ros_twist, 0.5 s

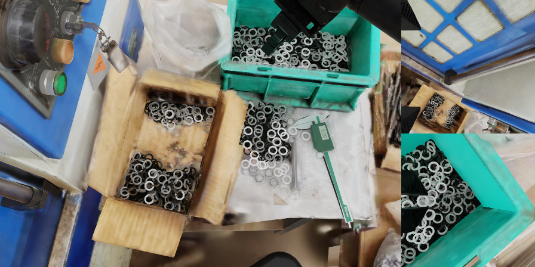R 553 -399 63, 19 7 -98, 27 -96 -2, 18. L 271 234 549, 59 -10 -80, -14 -99 2, 108. Camera 210 -10 930, 27 -16 -95, -51 -86 0

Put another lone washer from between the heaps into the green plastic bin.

right_twist: {linear: {x: 0.002, y: -0.001, z: -0.022}, angular: {x: 0.01, y: 0.01, z: 0.01}}
right_gripper: {position: 0.004}
left_twist: {linear: {x: 0.000, y: 0.000, z: 0.000}, angular: {x: 0.00, y: 0.00, z: 0.00}}
left_gripper: {position: 0.108}
